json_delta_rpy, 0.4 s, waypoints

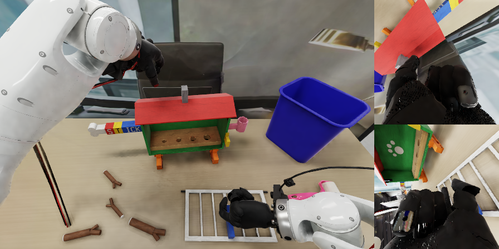R 363 -137 76, 62 1 -79, 0 -100 -2, 20, tips -20 -138 202, -15 -160 195, -21 -125 110, -6 -125 109, 8 -117 98. L 605 92 343, 2 -27 -96, 99 12 -1, 38, tips -21 119 207, -8 166 201, -19 123 108, -9 124 94, 8 116 92. Camera 166 -8 612, 69 1 -72, 1 -100 0

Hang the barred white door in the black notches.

{"right": {"position": {"x": -57.5, "y": 3.5, "z": -13.0}, "rotation": {"roll": -1.1, "pitch": 8.2, "yaw": 0.2}, "grip": 0.24, "thumb": {"thumb_x": 0.5, "thumb_y": -0.4, "thumb_z": -0.2}, "index": {"index_x": 0.3, "index_y": 0.5, "index_z": -0.3}}, "left": {"position": {"x": -0.2, "y": -0.2, "z": -0.2}, "rotation": {"roll": -0.1, "pitch": 0.0, "yaw": -0.1}, "grip": 0.43, "index": {"index_x": 0.1, "index_y": -0.2, "index_z": -0.1}, "ring": {"ring_x": -0.1, "ring_y": 0.1, "ring_z": 0.0}}}
